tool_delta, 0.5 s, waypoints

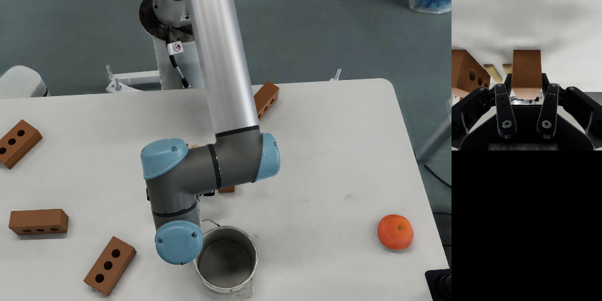R -81 936 425, -6 71 70, -100 0 -9, 48. Camera 973, 2 88 47, 100 -2 0

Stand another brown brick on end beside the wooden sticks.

R464500464500500500526
